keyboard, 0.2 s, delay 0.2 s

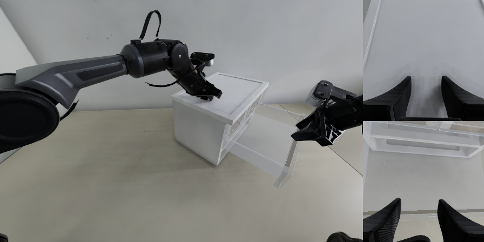R 332 269 287, -29 85 44, 70 -12 70, 45. L 76 218 432, 47 72 51, 73 0 -69, 39. Camera 462, -3 61 79, 100 4 0

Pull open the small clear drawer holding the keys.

R> a23 f1 w8 i1 q1 j2 L> d1 x1
